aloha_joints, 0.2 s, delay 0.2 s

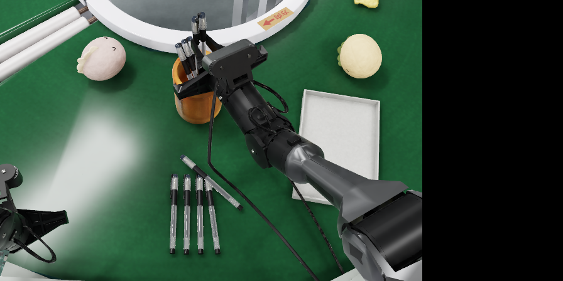R joints 28 119 -75 1 -36 1, 520 -4 197, 87 49 -7, -49 87 0, 22. L joints -14 75 -36 13 46 -38, 227 286 76, 23 12 -97, -30 95 5, 9. Camera 7 -9 850, 45 -1 -89, 0 -100 2
[-0.246, 1.309, -0.628, 0.230, 0.801, -0.658, 0.11, 0.489, 2.082, -1.308, 0.011, -0.624, 0.012, 0.26]

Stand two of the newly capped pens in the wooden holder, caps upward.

[-0.246, 1.309, -0.628, 0.230, 0.801, -0.658, 0.11, 0.493, 2.167, -1.290, 0.014, -0.682, 0.011, 0.21]
